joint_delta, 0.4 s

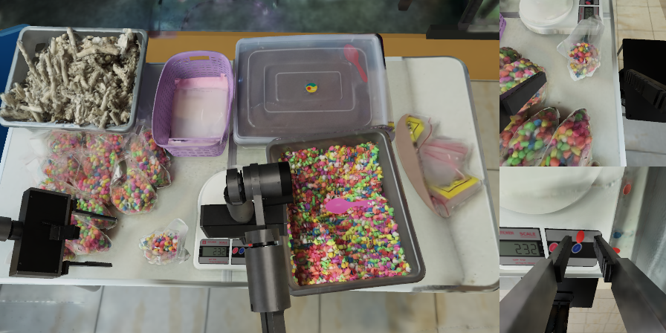R joints 143 -118 -78 -48 -26 106 5, 412 -107 48, -9 -1 -100, 9 -100 1, 24. L joints -101 -76 112 -117 -52 92 44, 378 191 113, 7 -65 -76, -99 -11 0, 91. Camera 239 -195 964, 35 11 -93, 8 -99 -8

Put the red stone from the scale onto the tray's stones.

R497499500503500494507501 L500500500500500500500501
